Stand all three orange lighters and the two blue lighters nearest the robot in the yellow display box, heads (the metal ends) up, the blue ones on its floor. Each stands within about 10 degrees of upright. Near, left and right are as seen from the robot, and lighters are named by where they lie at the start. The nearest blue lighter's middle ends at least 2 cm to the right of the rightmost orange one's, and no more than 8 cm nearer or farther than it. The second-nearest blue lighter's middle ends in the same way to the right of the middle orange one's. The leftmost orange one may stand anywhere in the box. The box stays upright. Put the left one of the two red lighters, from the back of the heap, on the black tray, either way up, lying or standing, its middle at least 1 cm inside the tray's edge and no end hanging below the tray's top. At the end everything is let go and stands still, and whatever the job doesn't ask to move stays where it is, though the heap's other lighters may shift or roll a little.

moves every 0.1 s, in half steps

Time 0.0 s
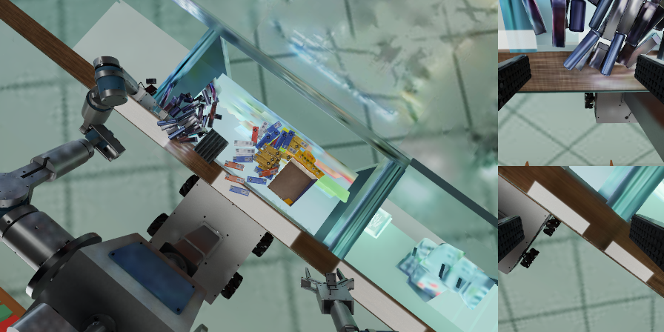C582 R566738195507598519600492501093e576712138 L417747333502600501579499439092e375715307

L517494502502498499495
R500494503 L533492497502498499495
R500494503 L569482498505494496490
L598472501510490493490e551470511
L619470498514486489490e558470507
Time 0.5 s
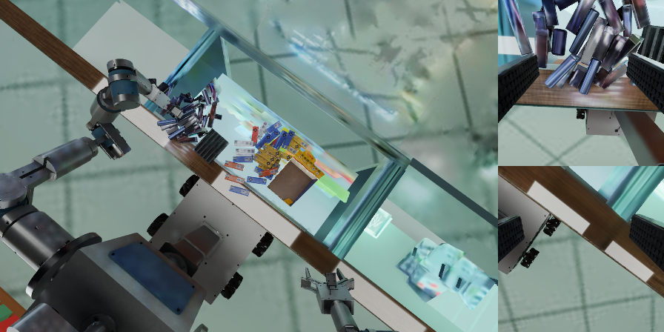C582 R566738195507598519600492501093e576712138 L434742334506599508584500446080e384711308

R500498503 L628472496518482487490
L632476493518480484490
L633482490518478481490
L633496480519478478494
L632508473519478478500
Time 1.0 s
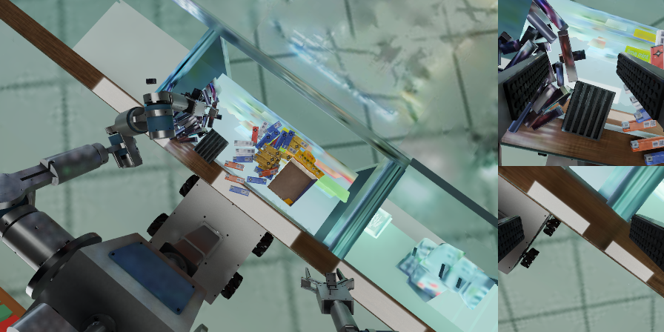C582 R566738195507598519600492501093e576712138 L469737333519594529593492464065e400709302

L621532458517480480500
L614550449517480480500
L606566448514484482500e515532451
L601572448511488482500e513526455
L583570460508492487500
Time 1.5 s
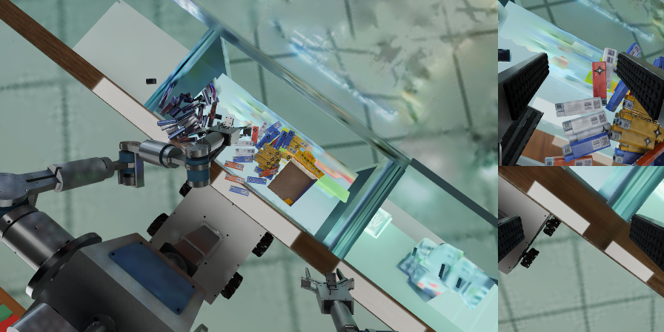C582 R566738195507598519600492501093e576712138 L498751323529584545595479478065e407716289

L567566467504494495500
L544548479
L528530484
L511516492
L502506493
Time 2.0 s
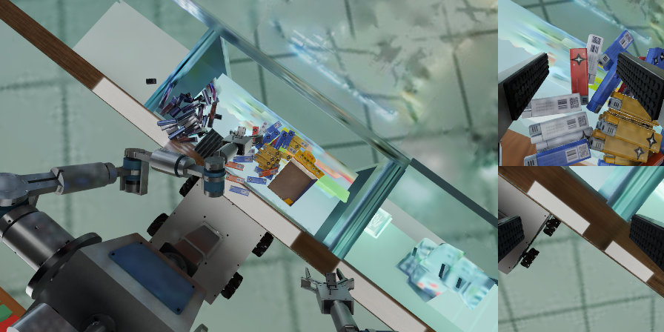C582 R566738195507598519600492501093e576712138 L506760320529583547595478480065e410717284

L501502494
L500502493
L499502496
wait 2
L501510504500500500495
L503520508498498501495
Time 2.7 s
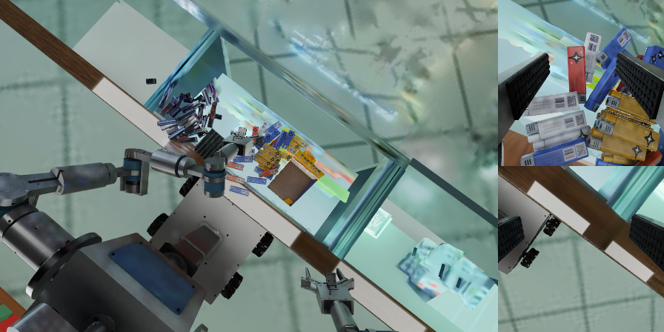C582 R566738195507598519600492501093e576712138 L507761319530583547595478480062e410717284

L505534514496494508490
L504542519494492512490
L509536516496496505490
L508534511500498503490
L506528508500498503490
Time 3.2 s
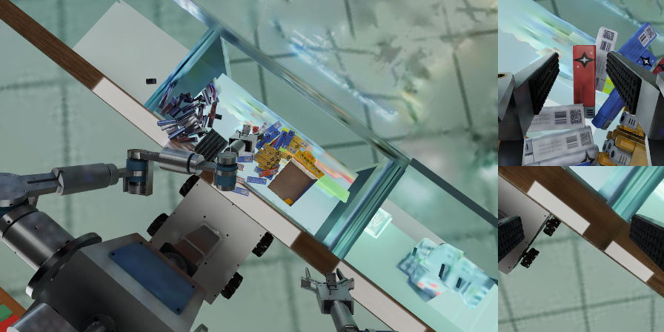C582 R566738195507598519600492501093e576712138 L508772323522586545597483485044e414714283

L505522506498500501493e500494510
L504514505e495496514
L501506504
L501502502502500499495
L500502500502500499495
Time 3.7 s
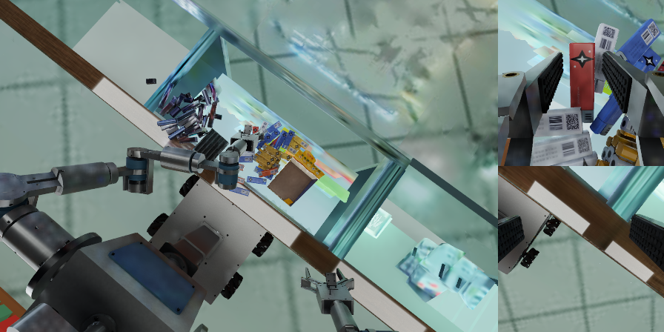C582 R566738195507598519600492501093e576712138 L509774324522587545597483485039e414714284

L498502501500500500490
L500502500500500500490
L500500500500500500490
L500500500500500500490
L500500500500500500490
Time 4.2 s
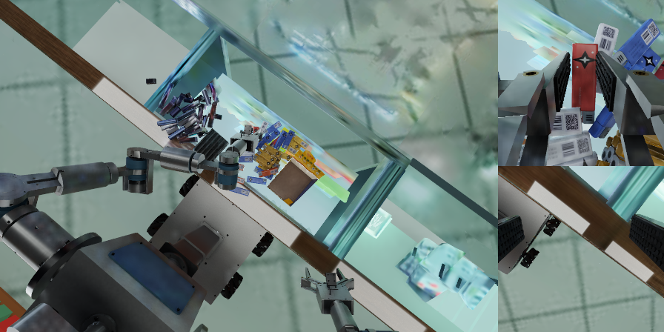C582 R566738195507598519600492501093e576712138 L509774324523586545597482485024e414714284

L500502500500500500490
L500500500500500500495
L500500500500500500495
L500500500500500500495
L499492508500500500505
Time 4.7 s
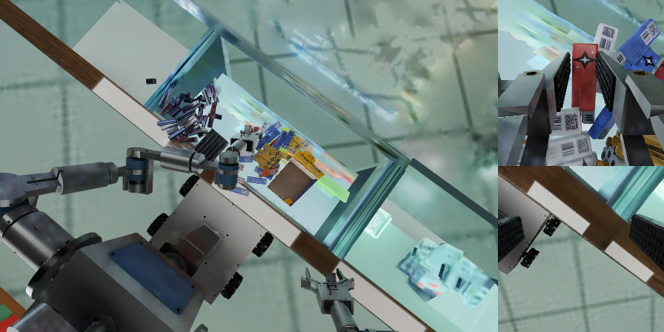C582 R566738195507598519600492501093e576712138 L509774324523586545597482485024e413714285

L498482517
L483458520
L470440523498500501500
L441430502492500506500
L416426478487498510500
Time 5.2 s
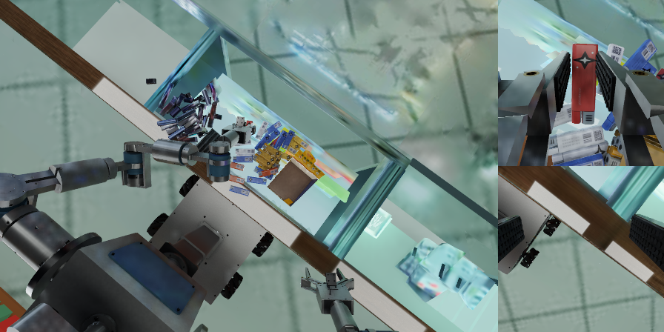C582 R566738195507598519600492501093e576712138 L500760326520589542598485485024e411712289

L399446463481498512500
L389468456478500514500e472500529
L386496456478500514500e459514526
L386518458482500513500
L409538466489500508500
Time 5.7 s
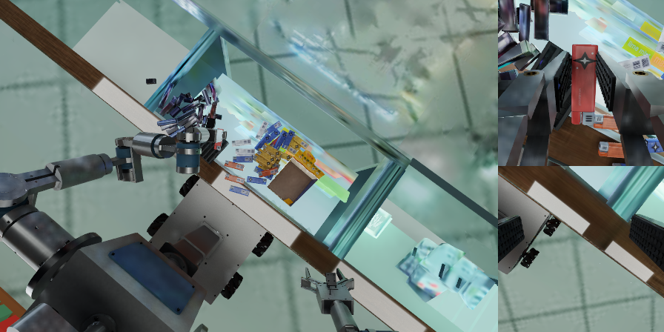C582 R566738195507598519600492501093e576712138 L474755316510596527599493487024e403715294

L433550475494500505500
L462544486
L484532495
L496516498
L499506498
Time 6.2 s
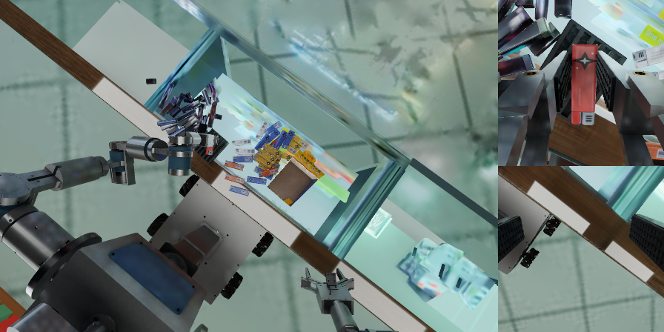C582 R566738195507598519600492501093e576712138 L465765312508597524599495488024e395722292

hold
hold
L498510504
L496520505
L495530506502500499500
L494536505
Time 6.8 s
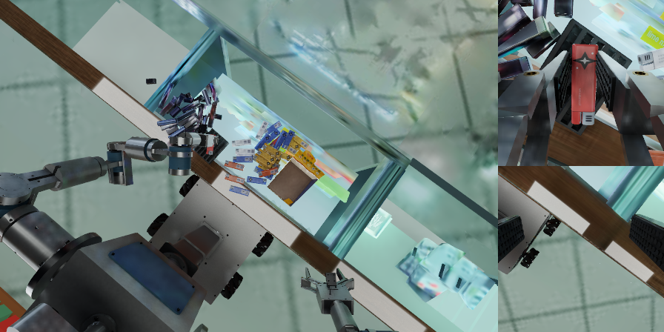C582 R566738195507598519600492501093e576712138 L464769313509597524599494488024e392724291

L497534502
L500528500
L498518501
L498510501e499510486
L500504500e504508485
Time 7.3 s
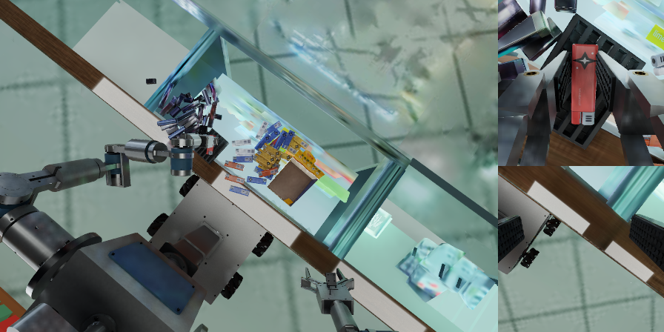C582 R566738195507598519600492501093e576712138 L464775314509596525599494488024e389726290

hold
hold
hold
hold
L500500500501500502516
L500498500501500502516
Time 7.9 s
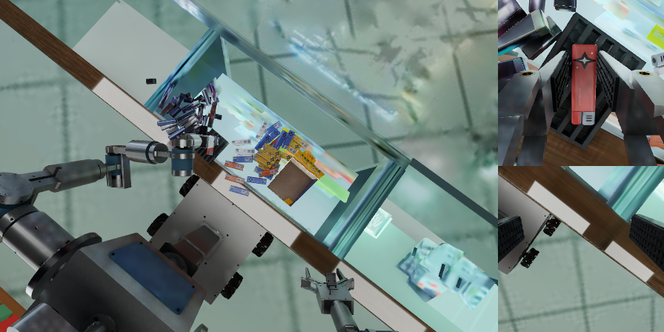C582 R566738195507598519600492501093e576712138 L463775314508597525599495488032e390726289

L500498500500500500512
hold
hold
hold
R491504514500504503495 L499482498
R482508529500508503495 L497464500
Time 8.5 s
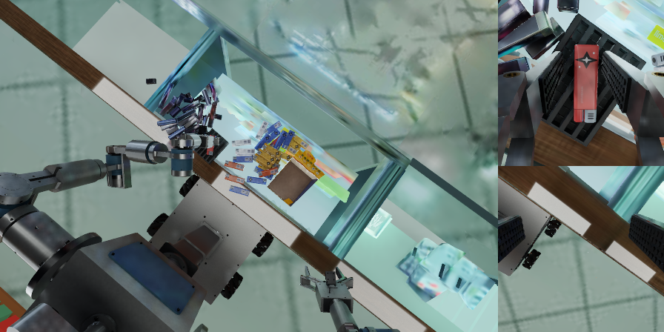C582 R565738196507598519600493499092e576712139 L463774314508597525599495488038e390726289

R460518560500524510490 L485428504499492496500
R441526585498538517490e481506572 L472398506495484494500
R429530599495552524490e472506586 L438402514491474492500
R428532604495566526490 L407416523489466488500
R427530605491572527490 L400446553489464488500
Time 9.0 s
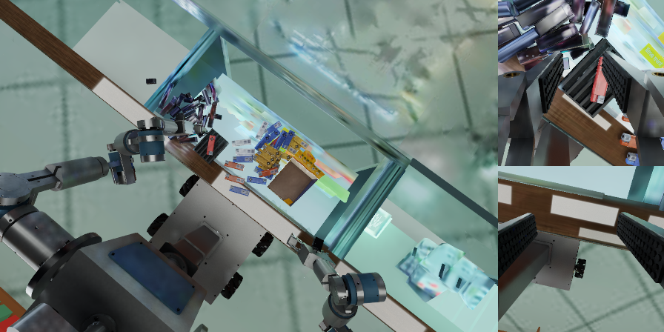C582 R549746220496599514586510451072e566715161 L448750318511597520599487510038e393723292

R429530601489572528490 L405464580489466488500
R429530599486572528490 L423480584492476493500
R430530596482574526490 L442488582495484496500
R428530600479574526490 L465494559499492498500
R426532604478572524490e431484572 L479496538
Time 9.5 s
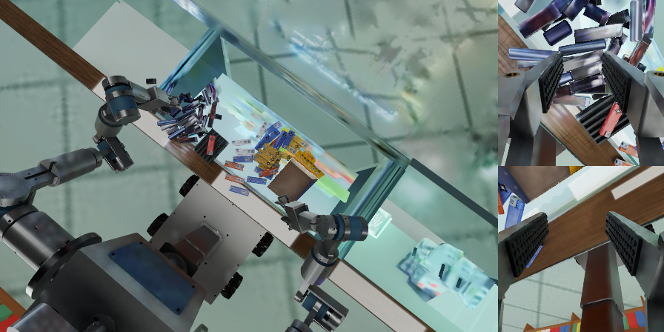C582 R531755246479598507528513405053e547716182 L432746336512598517595483527038e383721299

R427540603478564521491 L490500517
R429548601480556517495 L496500505
R438550584486538511500
R451550567490522507500
R468538544495512504500
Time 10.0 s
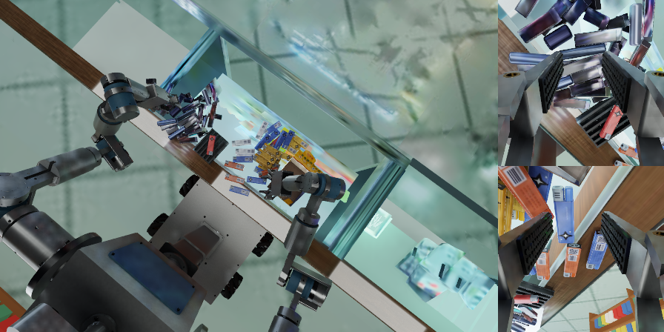C582 R516767268470595503489500401047e534711194 L431746338512598517595483528038e382720300

R482526526 Le492496509
R493512510 Le492496509
R498504504
hold
hold
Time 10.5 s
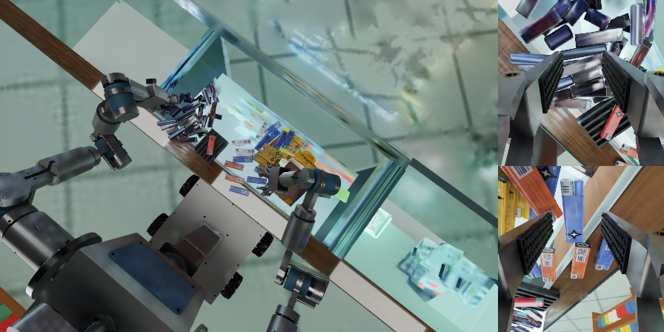C582 R514769270470595504487500401047e532711196 L431746338512598517595484527038e381720301

hold
R488500501500500500495
R477500502500500500495
R460504507500500500491
R448512511500500500494
R464526509
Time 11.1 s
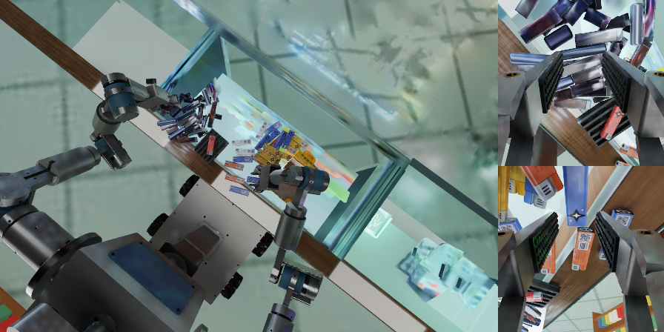C582 R506771273470595504488501401036e528711197 L431746338512598517595484527038e381720301

R485536506
R497534502
R498528501
R500518500
R500510500
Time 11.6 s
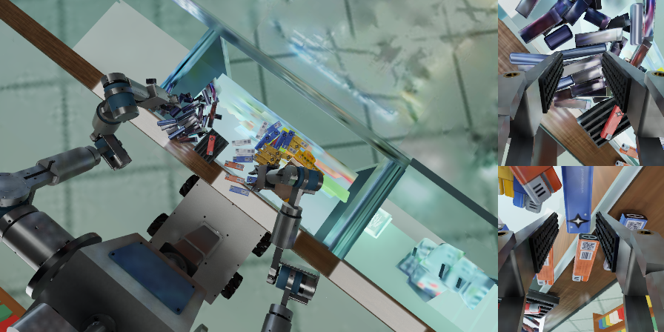C582 R505777273470595504487500401036e526713196 L431746338512598517595484527038e381720301

R500506500500500500495
R500504500500500500495
R500502500500500500490
R500502500500500500490
R500500500500500500490
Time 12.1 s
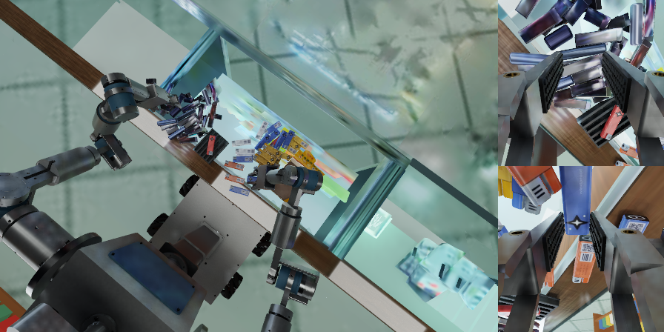C582 R505778273470595504487500401024e526713196 L431746338512598517595484527038e381720301

R500500500500500500490
R500502500498500501495
R496488495498500501495
R493476490499500498495
R490452480500500497505
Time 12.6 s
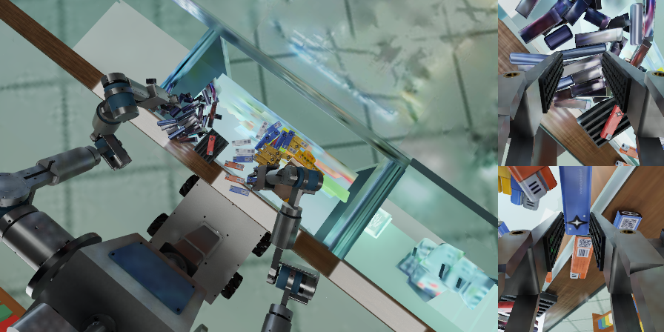C582 R504775272470595504488500401024e526713195 L431746338512598517595484527038e381720301

R488432471
R498420464517488480500
R508414461530478460500
R533430460533472447500
R555444466537470439500
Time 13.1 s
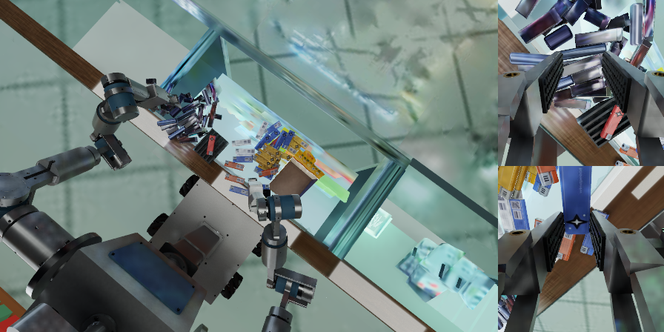C582 R507754263499597523508523403024e528718190 L431746338512598517595484527038e381720301

R571470474533470435500
R577488482529472433500
R582502488525474431500
R580508492523476428500
R580518497519478426500
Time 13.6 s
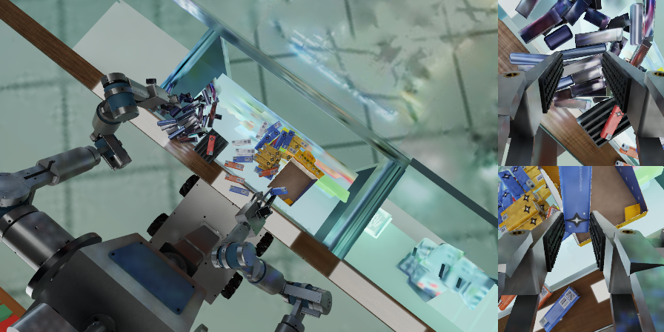C582 R527753259546573551549527417024e541725177 L431746338512598517595484527038e381720301

R581524501518480424500
R570530507513486435500e513536430
R557532509509490448500e461574392
R546544511506496458500
R542552513505498464500
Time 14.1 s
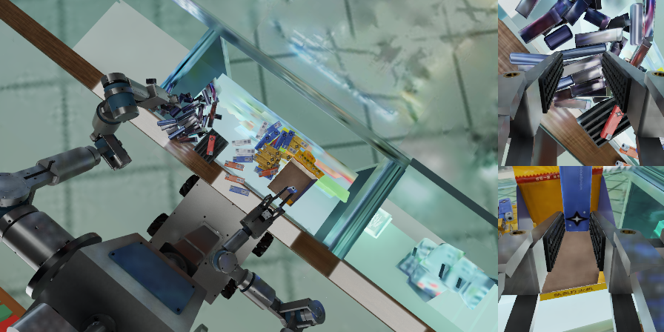C582 R543761262569536563566504425024e540735157 L431746338512598517595484527038e381720301

R530540513502498479500e457532437
R517532510500498493500e468520461
R508518504
R506504501
hold
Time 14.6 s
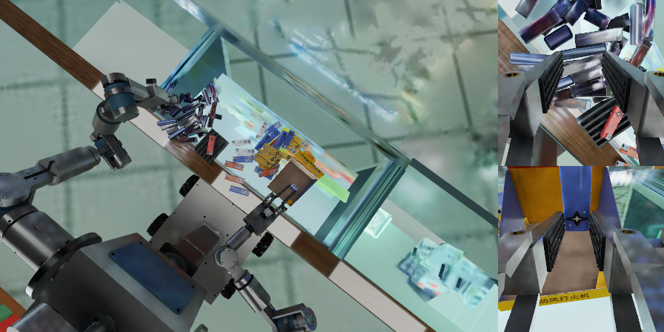C582 R546767263570531564567500426024e534740148 L431746338512598517595484527038e381720301

hold
R508506504
R514512509
R524518515499502498500e476510485
R530524520e468512481
R524530515
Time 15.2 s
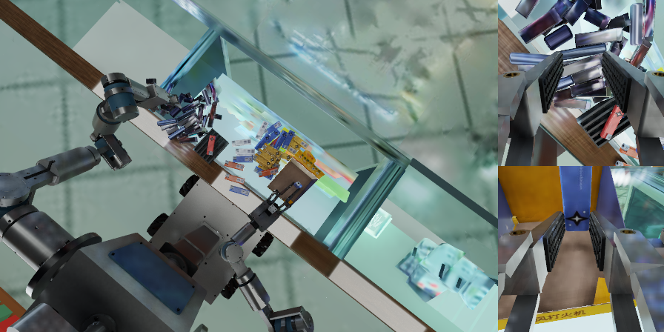C582 R551771266571531563567499425024e531741146 L431746338512598517595484527038e381720301

R520526513
R510524507e470510483
R504520502e456512475
R498518497
R500510500
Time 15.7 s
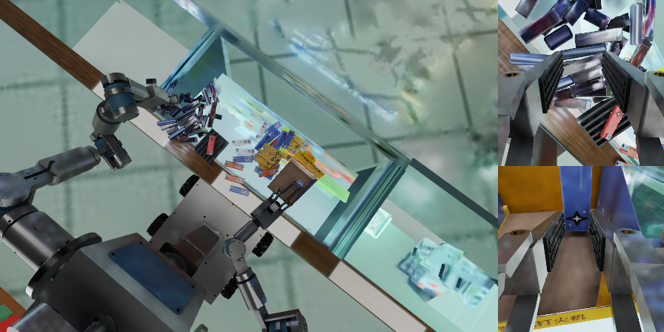C582 R553776268571531563567499425024e526742143 L431746338512598517595484527038e381720301

R501504502e478504491
R500502500e478504491
hold
hold
hold
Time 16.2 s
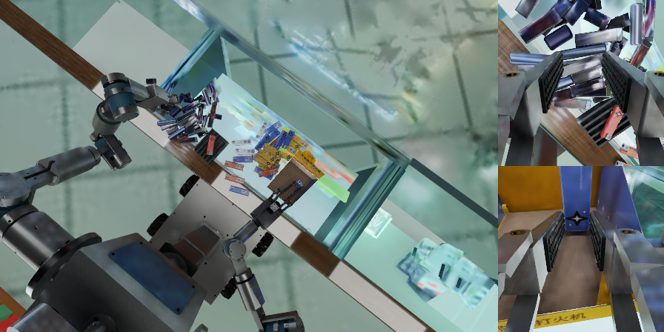C582 R553776268571531563566499425024e523743142 L431746338512598517595484527038e381720301

R503500500500500500516
R501498502500500500516
R500498500499500498511e481504494
Re481504492
hold
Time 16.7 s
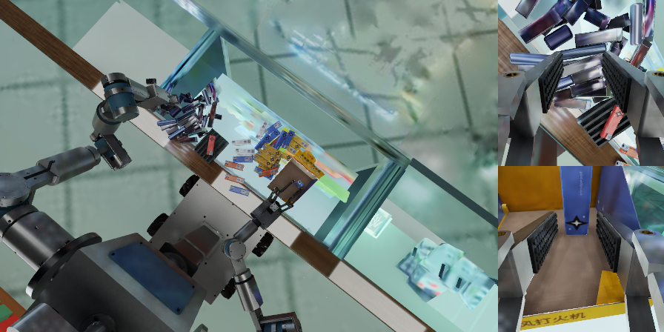C582 R553776268571531563567498425038e521743140 L431746338512598517595484527038e381720301

hold
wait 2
R493486490 L514504492498506501508
R483472480 L528506484498512501508
R479450456487498510500 L555510463500534500505
R478432434475496517500e485502466 L577516446500554497500
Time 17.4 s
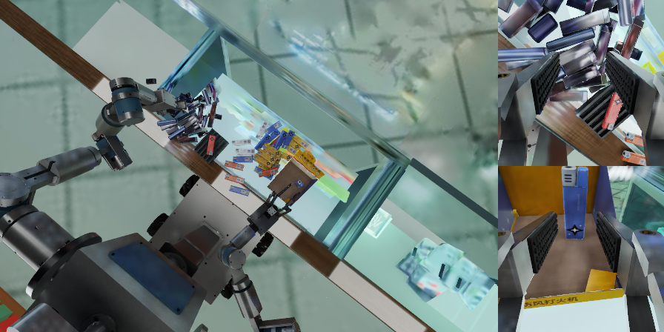C582 R548767261569538562568495427038e521743139 L440748333515598515598484509045e383719301

R498434421461494527500e496500491 L581518441502568496500
R514446416449490536500 L577518439503576498500
R536448418444484542500 L569516438505578496500
R548452418439478549500 L560514440507578492500
R572450423441476552500 L553514437508576491500
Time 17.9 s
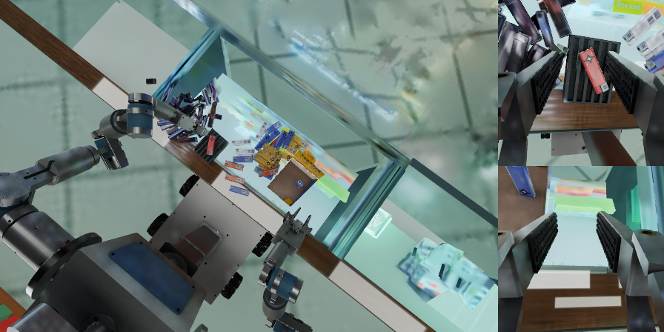C582 R556756240544581539580485442038e528739153 L458751318525597506583481447045e382719302

R589452428444476552500 L549514435511576492500
R594460442463484538500 L544514432513576488500
R590466457480490523500 L539514428515574486500
R564482469490496510500e564462492 L533516425515570486500
R542486483e541482484 L531518421515568486500
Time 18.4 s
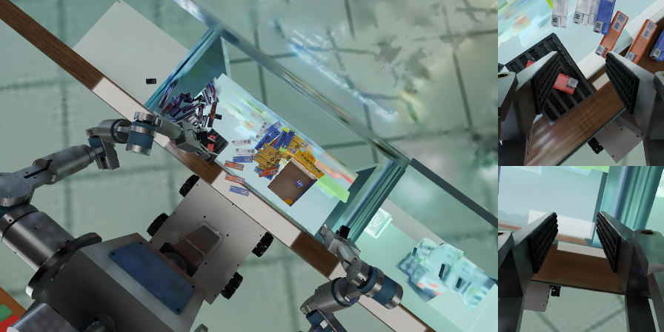C582 R578747226513598515590495457038e555720169 L470755298537593495518488402045e377720303

R520496493 L531526421516562485500
R506500498 L534532419516558485500
L533540427513544488500
L533548437508532491500
L523540460505516496500e507530460
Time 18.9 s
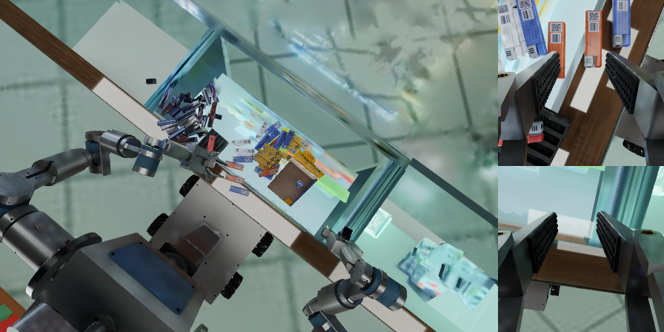C582 R579747225513598515590495457038e556720168 L479765279543589489475500403045e374724300

L513526478e510530457
L506512488
L502504496
hold
hold
L506510498500502500495
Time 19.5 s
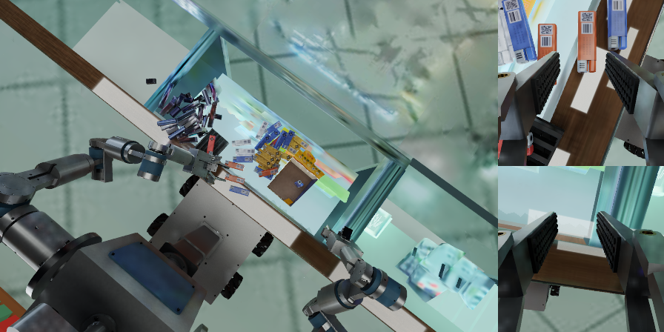C582 R579747225513598515590495457038e556720168 L480768277543589489475501403044e375728294

L512522493500502500495
L513534490499500498495
L510540490e491526462
L504538492e493526458
L501530494
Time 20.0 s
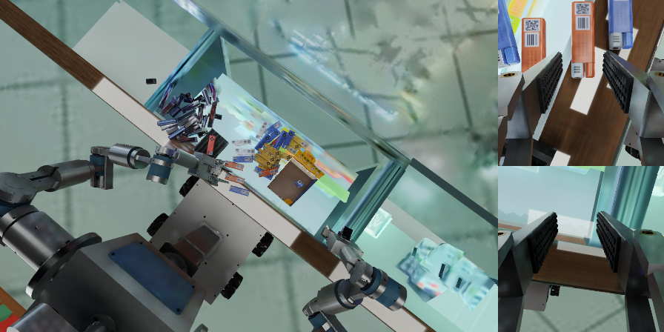C582 R579747225513598515590495457038e556720168 L482777275544589488474500403040e374732288

L499518498
L499510498
L500506500500502500495e502512479
L500504500500502500495e503512475
L500502497500498500490
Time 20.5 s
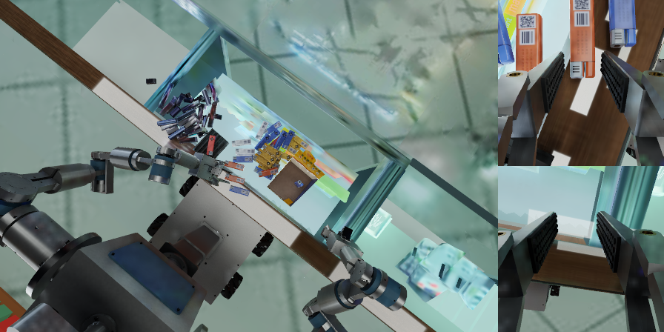C582 R579747225513598515590495457038e556720168 L483779275544589488474500404035e374734285

L500500500500500500490
L500500500500500500490
L500500500500500500490
L500502503500500500490
L500502500500500500490
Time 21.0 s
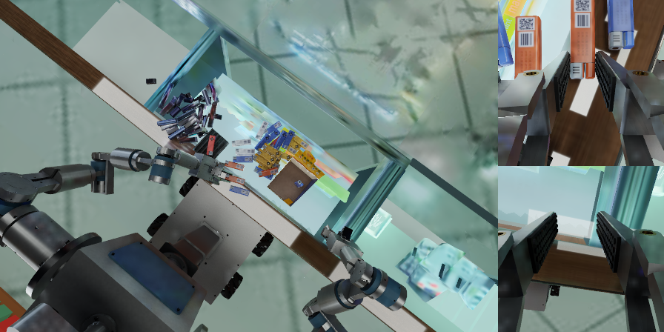C582 R579747225513598515590495457038e556720168 L483778275545589488473500404024e374734284

L500502500500500500495
L498500501500500500495
L500500500500500500495
L494486499500500500505
L492472499
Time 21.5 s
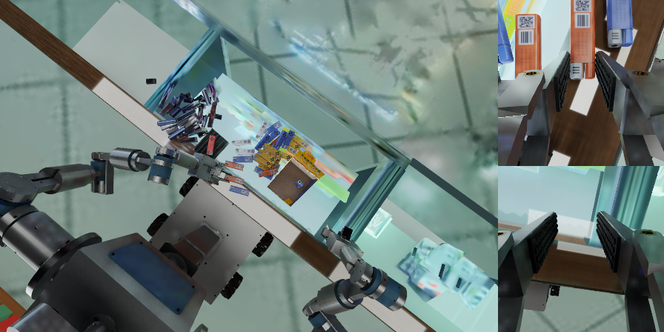C582 R579747225513598515590495457038e556720168 L482777275544589488473500404024e374734284

L489454498494486499500
L488438497486472498500
L493452498486474498500e514510472
L499470498489480498500e514510472
L503460498472462503500
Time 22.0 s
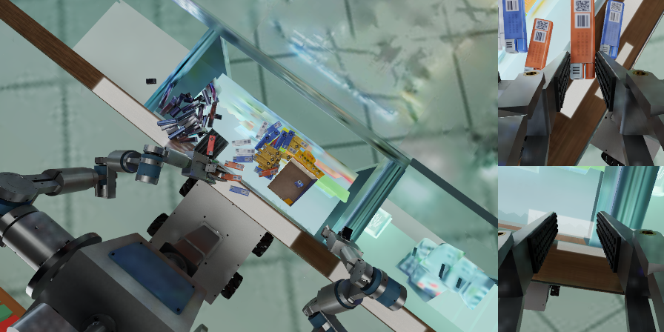C582 R579747225513598515590495457038e556720168 L479766275547588488497488401024e378735279

L508442497456442508500
L516442495450436507500
L522446496451434505500
L529454495452434503500e537496467
L533460497454434502500e528496474
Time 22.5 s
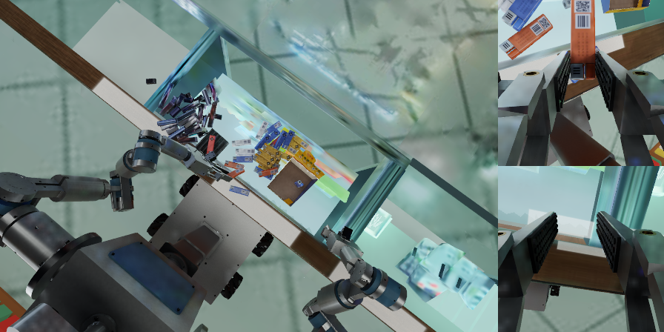C582 R579747225513598515590495457038e556720168 L485753274553582479553449433024e392735267

L536468498453436501500
L540472497450436500500e517502460
L540478497449436499500e504504469
L540482500450438497500
L543484497445438497500e512502436
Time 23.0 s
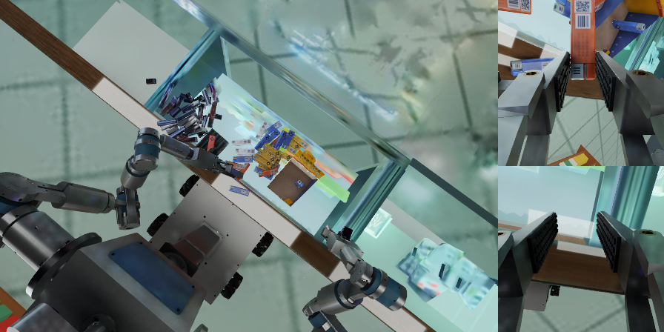C582 R579747225513598515590495457038e556720168 L495746274566571478574433504024e397735253

L543486497445438497500e489508463
L543490500446440495500
L546492501445442494500
L524498499471470495500
L504502499496494498500
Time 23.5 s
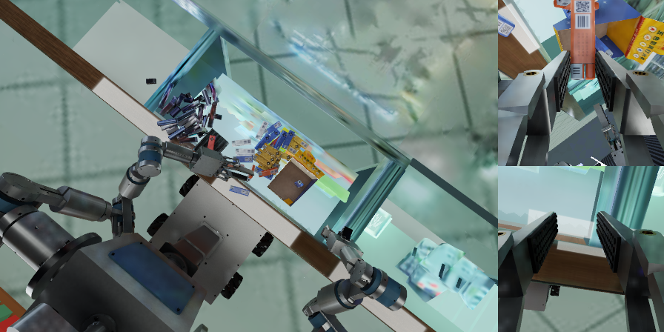C582 R579747225513598515590495457038e556720168 L504745273577561482558444559024e394737244

hold
hold
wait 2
L519498498492494499500
L539498498483486498500
L562500499465470497500e491504512
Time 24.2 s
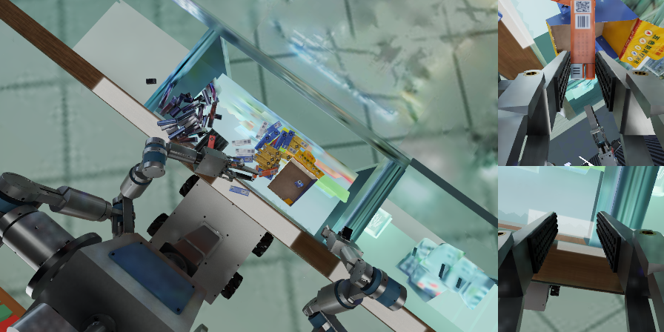C582 R579747225513598515590495457038e556720168 L510744274580558484551450570024e394737244

L578504496446458495500e488506507
L582510496438454494500
L585512496431452495500
L582530496448466497500e497502510
L579544495466478495500e501500522
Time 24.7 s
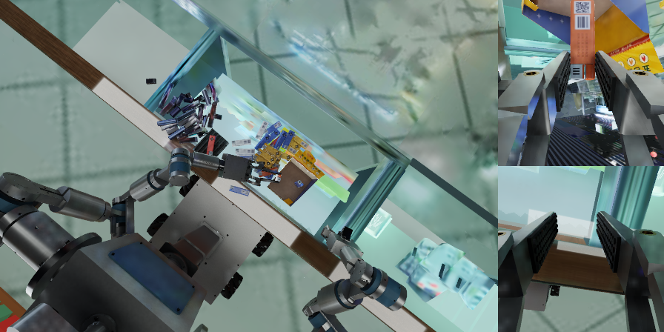C582 R579747225513598515590495457038e556720168 L532749272588546488516496599024e393737244

L547542499485490496500
L517536500
L506518501e488504524
L501506502e490504523
hold
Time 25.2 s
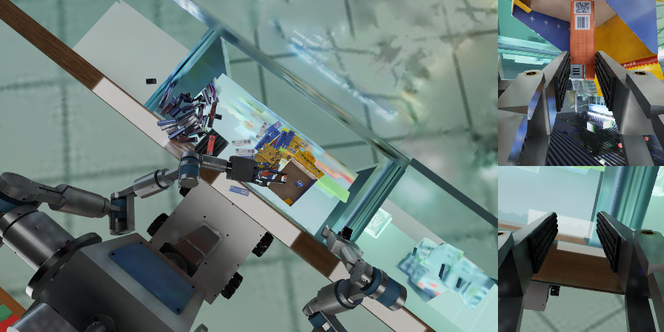C582 R579747225513598515590495457038e556720168 L537755272588545488514500599024e391738249

hold
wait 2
L512506499
L522512499
L528520501e504496535
L533526500e504496542
